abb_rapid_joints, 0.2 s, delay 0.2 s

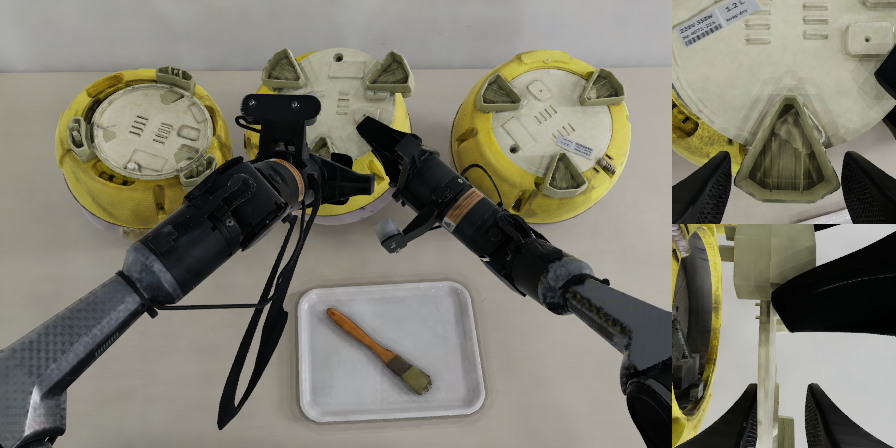R joints 25 98 -48 -28 -52 -87, 402 -25 273, 70 71 5, -24 17 96, 25. L joints -44 92 -81 19 47 -43, 360 40 262, 61 -22 -76, -18 -97 14, 60. Camera -3 -11 863, 44 4 -90, 2 -100 -4
T_ROB_R: MoveAbsJ [24.8,97.8,-48.0,-27.6,-52.3,-86.9], vmax, fine, tool0;
T_ROB_R: g_MoveTo 25.1;
T_ROB_L: MoveAbsJ [-43.5,92.0,-81.2,18.9,47.0,-43.3], vmax, fine, tool0;
T_ROB_L: g_MoveTo 59.7;

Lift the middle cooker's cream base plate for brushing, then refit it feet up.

T_ROB_R: MoveAbsJ [22.4,93.7,-41.4,-29.7,-54.8,-86.1], vmax, fine, tool0;
T_ROB_R: g_MoveTo 26.1;
T_ROB_L: MoveAbsJ [-43.3,91.9,-81.6,19.0,46.6,-43.2], vmax, fine, tool0;
T_ROB_L: g_MoveTo 19.3;
